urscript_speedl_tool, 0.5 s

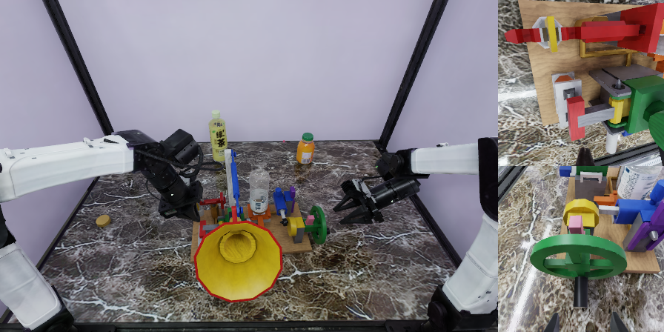R 244 560 444, -82 57 -9, -12 -2 99, 39. L -141 527 414, 33 94 3, 94 -33 10, 0. Camera 653, -1 65 76, 100 1 0

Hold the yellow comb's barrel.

speedl(in_tool([-0.029, -0.003, 0.013, 0.02, -0.01, 0.03]), a=5) # right
rq_move(150) # right
speedl(in_tool([-0.001, 0.001, 0.000, 0.00, 0.00, 0.00]), a=5) # left
rq_move(255) # left
